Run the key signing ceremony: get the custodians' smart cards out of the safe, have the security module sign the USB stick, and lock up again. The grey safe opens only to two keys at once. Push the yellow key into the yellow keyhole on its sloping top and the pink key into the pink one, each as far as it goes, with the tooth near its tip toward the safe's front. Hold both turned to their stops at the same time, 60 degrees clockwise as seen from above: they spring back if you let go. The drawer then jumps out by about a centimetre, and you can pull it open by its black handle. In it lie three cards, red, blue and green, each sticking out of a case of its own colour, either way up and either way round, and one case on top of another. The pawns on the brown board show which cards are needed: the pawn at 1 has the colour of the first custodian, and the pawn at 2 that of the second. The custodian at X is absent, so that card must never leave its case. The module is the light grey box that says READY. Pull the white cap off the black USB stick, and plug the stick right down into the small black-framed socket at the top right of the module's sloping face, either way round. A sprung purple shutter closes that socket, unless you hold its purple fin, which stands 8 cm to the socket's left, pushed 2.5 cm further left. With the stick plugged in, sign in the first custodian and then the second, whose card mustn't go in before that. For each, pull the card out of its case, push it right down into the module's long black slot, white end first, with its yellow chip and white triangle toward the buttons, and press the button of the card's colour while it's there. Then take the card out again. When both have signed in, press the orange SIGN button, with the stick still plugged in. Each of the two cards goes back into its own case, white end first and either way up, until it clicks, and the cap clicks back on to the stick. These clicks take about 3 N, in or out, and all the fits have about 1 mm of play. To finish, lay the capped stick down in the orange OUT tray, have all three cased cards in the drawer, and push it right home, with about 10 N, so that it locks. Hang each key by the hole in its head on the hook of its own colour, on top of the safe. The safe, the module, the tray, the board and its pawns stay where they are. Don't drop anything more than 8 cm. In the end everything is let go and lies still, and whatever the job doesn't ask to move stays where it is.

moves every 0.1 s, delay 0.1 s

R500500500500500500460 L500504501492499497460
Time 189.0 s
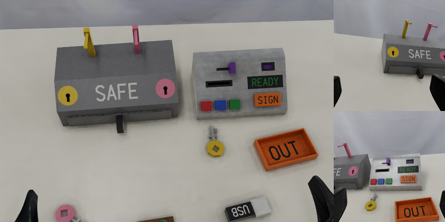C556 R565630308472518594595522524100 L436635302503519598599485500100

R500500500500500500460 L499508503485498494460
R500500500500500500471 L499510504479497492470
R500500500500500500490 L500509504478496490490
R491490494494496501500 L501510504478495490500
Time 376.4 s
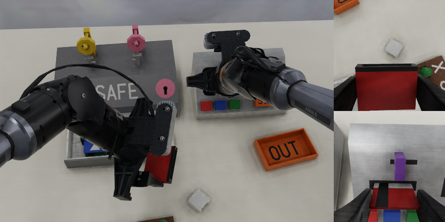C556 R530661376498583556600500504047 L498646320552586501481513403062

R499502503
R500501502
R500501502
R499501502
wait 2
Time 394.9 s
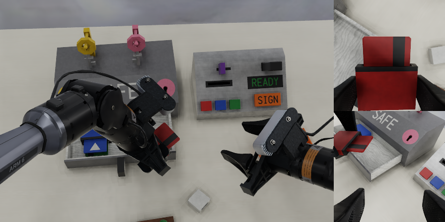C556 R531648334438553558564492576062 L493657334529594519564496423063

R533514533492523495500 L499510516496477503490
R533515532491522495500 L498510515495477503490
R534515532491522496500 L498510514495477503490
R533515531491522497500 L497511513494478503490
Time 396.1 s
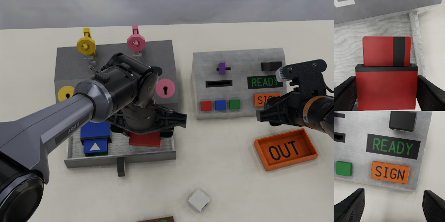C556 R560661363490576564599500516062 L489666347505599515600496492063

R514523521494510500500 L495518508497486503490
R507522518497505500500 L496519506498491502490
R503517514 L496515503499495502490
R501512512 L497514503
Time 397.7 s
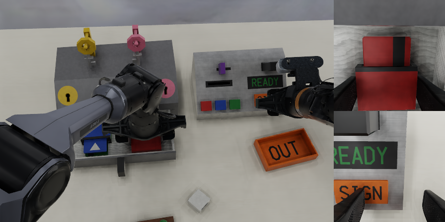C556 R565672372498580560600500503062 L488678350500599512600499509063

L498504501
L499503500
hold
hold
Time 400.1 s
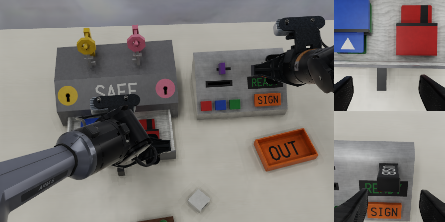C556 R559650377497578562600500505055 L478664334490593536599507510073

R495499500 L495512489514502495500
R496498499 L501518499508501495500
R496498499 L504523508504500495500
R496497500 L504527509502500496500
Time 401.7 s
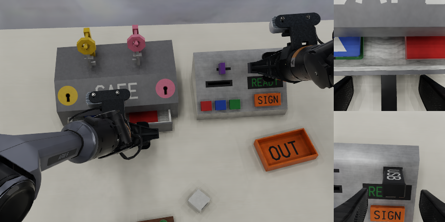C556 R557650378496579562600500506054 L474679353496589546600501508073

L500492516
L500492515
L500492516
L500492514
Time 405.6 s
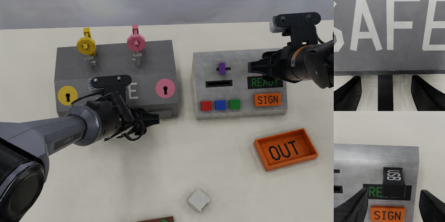C556 R557649378496579562600500506054 L474678360495588546600501508055

L498498502
L499498487500500499500
L501499472
R500500501 L502500468500502499500
L503505461498509501500
L504510455496516504500
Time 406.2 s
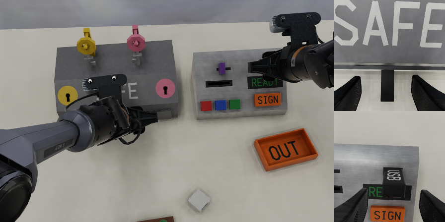C556 R557649378496579562600500506054 L474674358497586551599497510055

L504510455495521505500
L503509458496524505500
L504508460496527505500
L504508460496527505500
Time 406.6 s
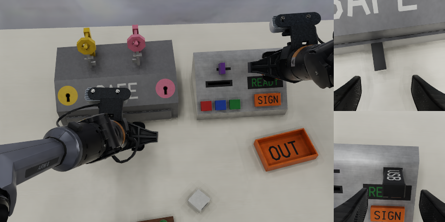C556 R557649378496579562600500506054 L477672350507586551599498490055

L503508461496527505500
L502509461495526505500
L502509461495526505500
L502509460495526505500
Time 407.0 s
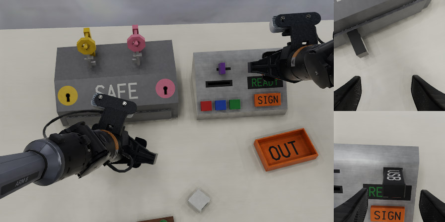C556 R557649378496579562600500506054 L479670342519586548593500463055

L503509460496526505500
L503509460496526505500
L504510460495527505500
L504511460494527504500
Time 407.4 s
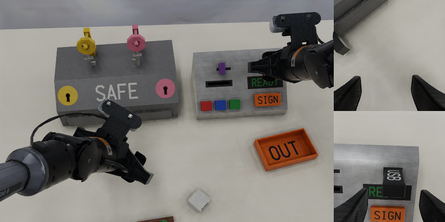C556 R557649378496579562600500506054 L481668336528586543580503440055

L506511461494527504500
L508511462494528504500
L510511463494527504500
L510511464494528503500
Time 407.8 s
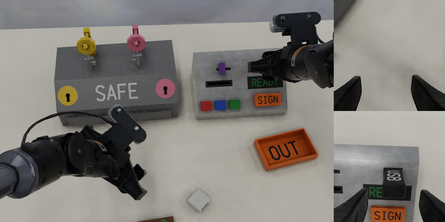C556 R557649378496578562600500506054 L484667330536587534561505421055

L512510467494527502500
L514509469495528502500
L516510470494528502500
L517512470493528503500
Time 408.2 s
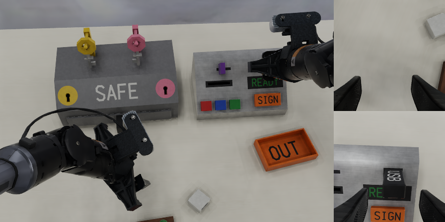C556 R557649378496578562600500506054 L487666326542588524538507408055

L517514470493528503500
L517515471493529503500
L518516472493530503500
L519516473493530504500
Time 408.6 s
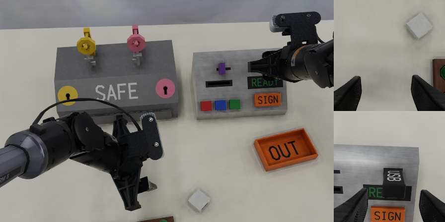C556 R557649378496578562600500506054 L493665325545588513514507401055

L520515473493530504500
L519515474493530503500
L519515474493530503500
L519516474493530503500
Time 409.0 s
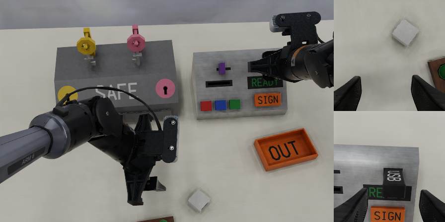C556 R557649378496578562600500506054 L499666325545590500487507401055

L519515474493529503500
L518515474493529504500
L516514475493528504500
L514514475493526503500
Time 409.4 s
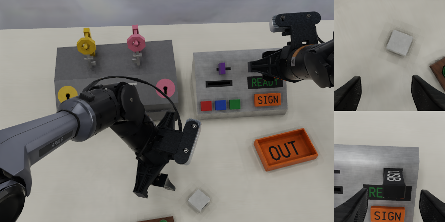C556 R557649378496578562600500506054 L505667325541590489461507408055

L511514474493522503500
L506513474493516502500
L505513474493515503500
L506512475492515503500
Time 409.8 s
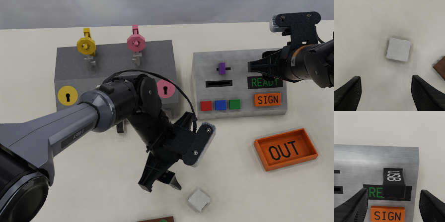C556 R557649378496578562600500506054 L509668325537591483446506416055

L507513475492517503500
L507513475492517503500
L505513475493515502500
L502512475493511502500
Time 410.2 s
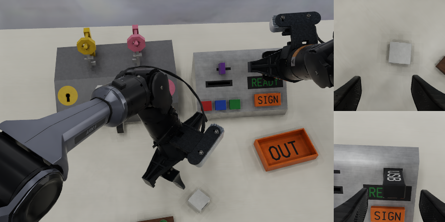C556 R557649378496578562600500506054 L512668325534591479437505422055

L500512475493508502500
L499512475492507502500
L499512475492506502500
L499511476492506502500
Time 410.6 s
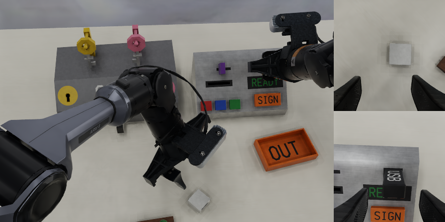C556 R557649378496578562600500506054 L512668325533592477434505425055

L499510479493505502500
L499507485495503501500
L500504492497501500500
L500501497
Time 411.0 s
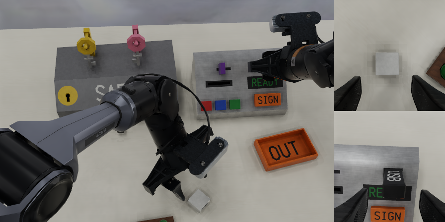C556 R557649378496578562600500506054 L512671320530591471431500428055

hold
hold
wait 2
R500506503501500500500 L503508498
R500510506 L506514495
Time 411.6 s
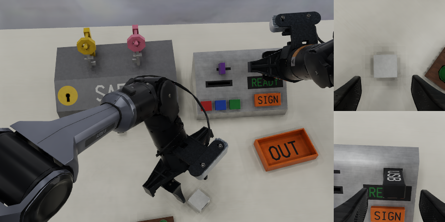C556 R557649378496578562600500507054 L512671319531590470431499428055

R500512508502501501500 L508517494
R500512507 L509517496
R500509506 L508514498
R501506504 L506509501
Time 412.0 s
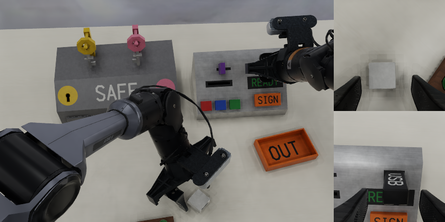C556 R557653380496578563600501506054 L514676316530590468430498428055

R501505503 L505507501
R501505504 L505507501
R501505505 L505508500
R501505506 L505509500
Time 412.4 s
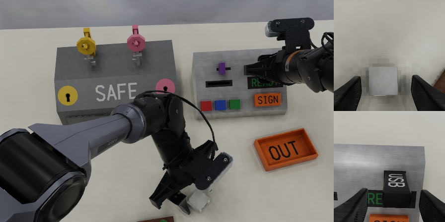C556 R557655381496578562600501506054 L515678316530590469430498428055

R502503507 L505509500
R502501506 L504506501
R502499504 L503504502
R502498503 L502502503
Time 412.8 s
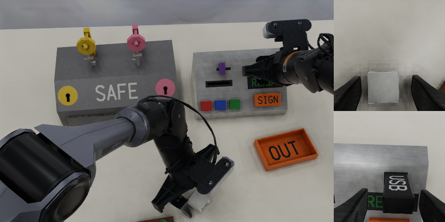C556 R556657382496578562600501506054 L516681315530590469430498428055

R502498503 L502501503
R503498503 L502501503
R502498502 L502501503
R502498502 L502501502
R502499501 L501500501
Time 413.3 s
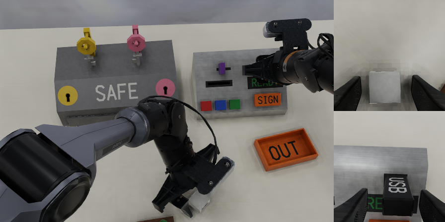C556 R557656382496578563600501506054 L516681315531590469431499428055

L501500501
hold
hold
hold
R500500500500500500460 L500500500500500500460
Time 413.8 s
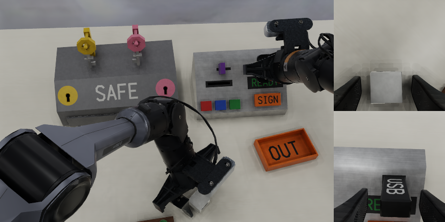C556 R557656382496577563600501506054 L516681315531590470431499428055

R500500500500500500460 L500500500500500500460
R500500500500500500460 L500500500500500500460
R500500500500500500475 L500500500500500500468
R500500500500500500475 L500500500500500500468
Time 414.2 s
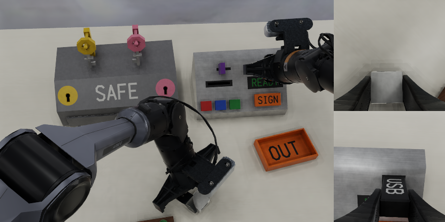C556 R557656382496577563600501506027 L516681315531590470431499428032

R500500500500500500475 L500500500500500500468
R500498501496500500490 L499486501501499500490
R500495502492500500490 L499472502503498501490
R500488496493500499490 L497472506509495502490
R499481489495500500490 L494476510515492504490
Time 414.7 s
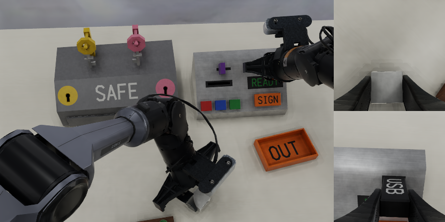C556 R557656383496580560600500506027 L516678316531591472432500427032

R499476484 L493483514519490503490
R498471480498500501490 L493487517521488502490
R493475479495503507490 L495486520522488499490
R488480478492506513490 L496484521523488497490
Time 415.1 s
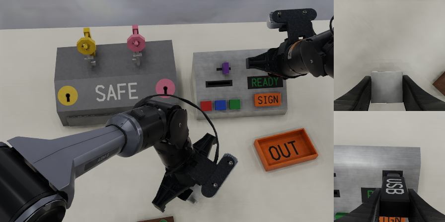C556 R557650379497582557600501505027 L514673319528596492439511422032

R482487478489508517490 L495482522523488495490
R480488478487509519490 L495482523523488494490
R479486479487509520490 L496481523522488491490
R478485479487510521490 L497480523521489489490
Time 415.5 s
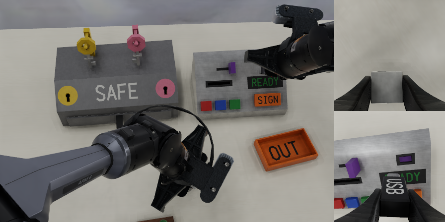C556 R553647373488587548598517494027 L512670324530594518449532420032

R477485479487510521490 L497478524520490486490
R477485479487510521490 L496476525519490484490
R477485479487510521490 L496475525517491481490
R477484479487509521490 L496475525515491479490
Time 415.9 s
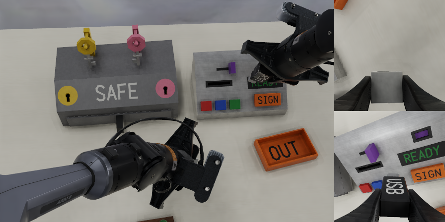C556 R547644367474589537591535479027 L511666330537584540463553424032

R477484479487509521490 L497475524512493477490
R476484479487509521490 L498474522510494475490
R476484479487509521490 L499474520507495474490
R476484478487509522490 L499474519506497474490
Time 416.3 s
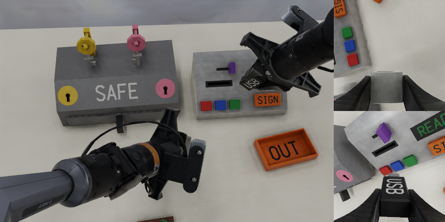C556 R541641362460587528579548463027 L509661337550568553482568429032

R476485476487509522490 L498474518503498473490
R476487475486509522490 L498476516501499473490
R476488475485509521490 L499480514498501474490
R476487475485509521490 L499482513497503475490
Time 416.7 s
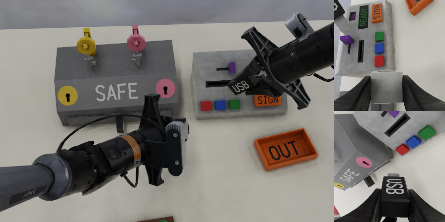C556 R535638357445580522562557447027 L507655343564550558505573432032

R476487475486509522490 L499483513495504475490
R476486475486508522490 L498483512495504475490
R482488481490505516490 L500486508496503482490
R483490484491504514490 L499485506496504484490
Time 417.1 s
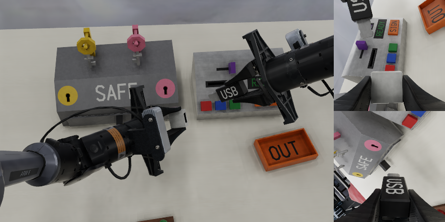C556 R529636351432571519543559432027 L506652347576535555522566428032

R483491485493503512490 L498486505496505485490
R483492485493503512490 L498487504496505485490
R486493487495501509490 L498489504498504489490
R487495491497500507490 L499491502499502493490
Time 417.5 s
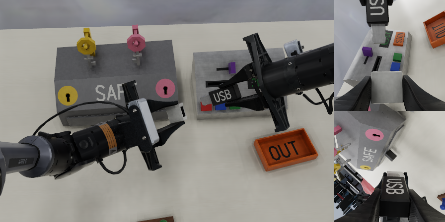C556 R526635349426565518533558425027 L505649349582526551529559424032

R487497493498499505490 L501492501500501496490
R487499494498499504490 L501493501
R487501495499499503490 L501494501
R487503495498499503490 L501494501
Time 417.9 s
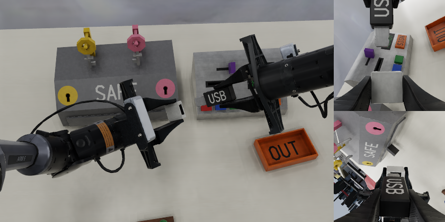C556 R523634348424563517531558424027 L505649349583524551530557424032

R489504496498499503490 L500494501
R492503495498499502490 L500496501
R494502495 L500498500
R495502495
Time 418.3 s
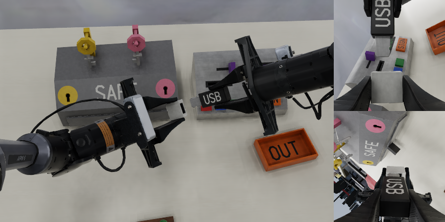C556 R521635348424562517530558424027 L505648349583522550531557424032

R495502495
R495501495
R496501496
R497501498
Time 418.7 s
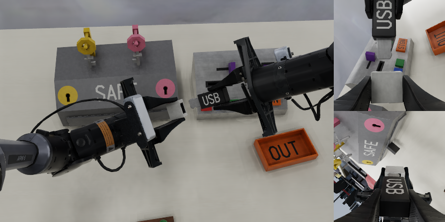C556 R521635347423562517530557424027 L505647349584522550531557424032

R498500498
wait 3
R498500498
R495500497499498500490
R495501498
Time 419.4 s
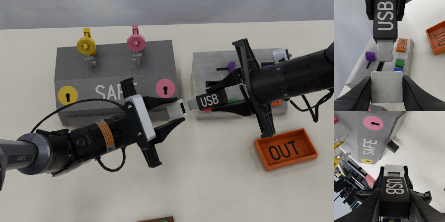C556 R520635347423562516530557424027 L505647349584522550531557424032

R495501500
R497500501
R498499501
R499497502
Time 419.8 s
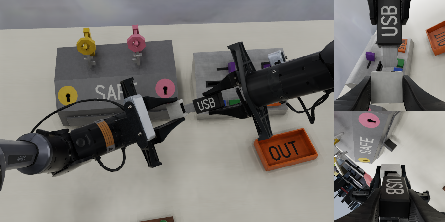C556 R519637346423562514531556423027 L505647349584522550531557424032

R499497502
R499497502
R499497502
R500497502
R500497502
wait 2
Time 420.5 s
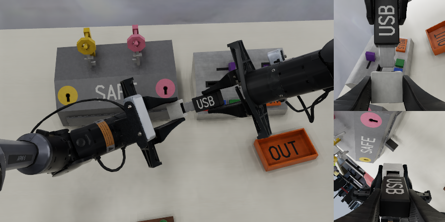C556 R518636346423562514531557424027 L505647349584522550531557424032

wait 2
R499502499
R498502499
R497503500
R497503500
R497504501
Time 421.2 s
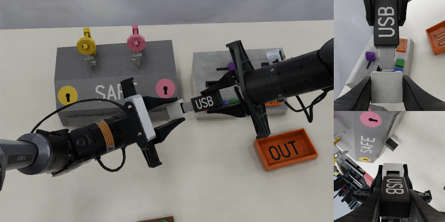C556 R518636346423562514531556423027 L505647349584522550531557424032

R497503502
R494505503
R492507504
R492507504
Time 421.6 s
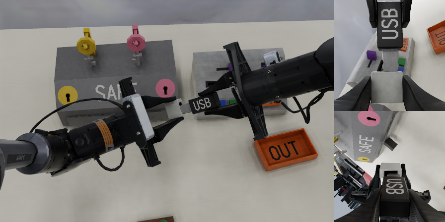C556 R517637346423562513531556423027 L505648350583523551531557424032

R492508504 L502499499
R491508503 L504498498
R490509503 L505497497
R489509503 L506496497501502499490
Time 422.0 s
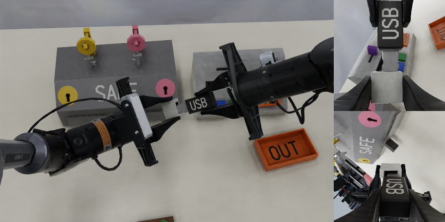C556 R515638347423562514531556423027 L503649351582524552531557424032

R490508502 L506495496501503498490
R491507501 L506494496501503498490
R491506500 L507493495502503498490
R492505500 L507493496502503497490
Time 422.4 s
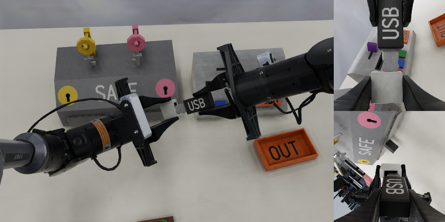C556 R515639347423562514531556423027 L502650351581526553532556424032

R492505500 L506493496501503498490
R492505500 L506493496502503498490
R492505500 L506493496502502498490
R492505500 L506493496502502498490
R492505500 L506493496502503498490
R492505500 L506494496501503498490
R492505500 L506493496501502498490
R492505500 L506493496501502498490
R492505500 L506493496501502498490
R492505500 L506493496501502498490
R496502499 L506493496501502498490
R501499498501500500490 L506494496501502498490
R504496497 L506493496501502498490
R507494497 L506493496501502498490
R509493495 L503496499
R512491497 L491507507499497503490
R514490497 L490508507499497503490
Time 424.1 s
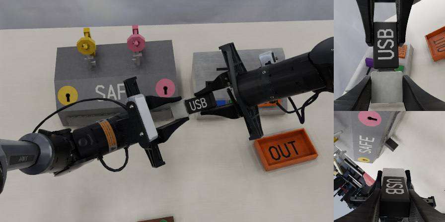C556 R516638347423562514532556424027 L507645348585520549530557424032

R517488496 L489509507499497503490
R515490496 L490510506499497503490
R513492498 L490511506498497504490
R512493499 L489512507498496504490
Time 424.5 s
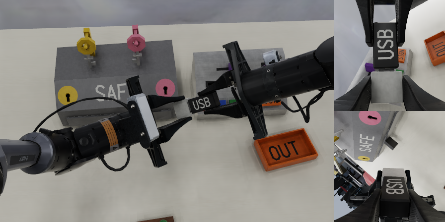C556 R517636346423562513532556424027 L509644348586518547530557424032

R512494499 L489513507498496504490
R511494499 L489512507498496504490
R511494499 L490512507498496504490
R512494500 L490512507498496504490
R511494500 L490512507498496504490
R511494500 L490511507498496504490
R510494500 L489512507498496503490
R510494500 L489512508497495503490
